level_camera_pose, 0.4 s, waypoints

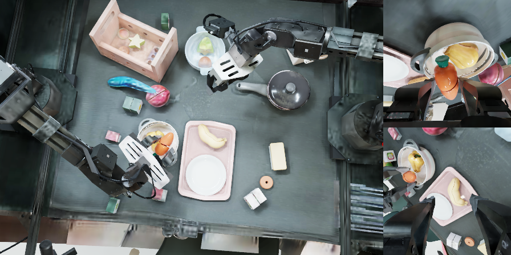R 70 767 264, -45 87 -21, 71 49 51, 46. L -64 866 135, 34 79 50, -68 -16 71, 37. Camera 939, 1 98 21, 100 -1 0
R517692316455587479571549551046 L484716284534579550432484571037

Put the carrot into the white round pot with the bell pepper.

L483718284533579552432482571030
